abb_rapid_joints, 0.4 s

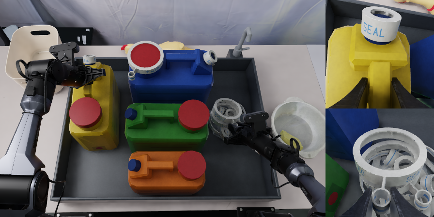R joints -5 80 -23 -81 -23 72, 306 -240 117, 67 32 -67, 27 -94 -18, 18. L joints -2 99 -88 -11 58 -5, 431 240 241, 47 -16 -87, 4 -98 20, 24. Camera 2 23 920, 42 -2 -91, -2 -100 1
T_ROB_R: MoveAbsJ [-5.1,80.0,-23.2,-81.4,-23.4,72.2], vmax, fine, tool0;
T_ROB_R: g_MoveTo 18.5;
T_ROB_L: MoveAbsJ [-2.3,99.5,-88.2,-10.7,57.7,-4.9], vmax, fine, tool0;
T_ROB_L: g_MoveTo 24.2;

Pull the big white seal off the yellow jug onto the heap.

T_ROB_R: MoveAbsJ [-5.1,80.1,-22.8,-81.0,-23.7,72.2], vmax, fine, tool0;
T_ROB_R: g_MoveTo 0.0;
T_ROB_L: g_MoveTo 0.0;
